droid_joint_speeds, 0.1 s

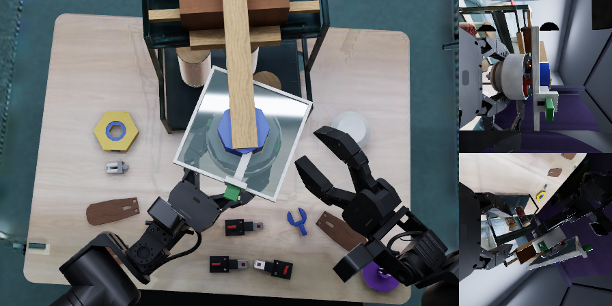R joints 27 -31 9 -116 41 -22 11, 382 -70 258, 71 69 -16, 44 -25 86, 79. L joints 16 42 -34 -119 18 -14 10, 380 33 302, 82 -57 2, -57 -82 0, 82. Camera 167 53 1206, 20 1 -98, 6 -100 0

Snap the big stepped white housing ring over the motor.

[0.00, 0.00, 0.00, 0.00, 0.00, 0.00, 0.00, 0.26, -0.01, 0.01, 0.00, -0.07, 0.01, 0.07, 0.02, 0.38]
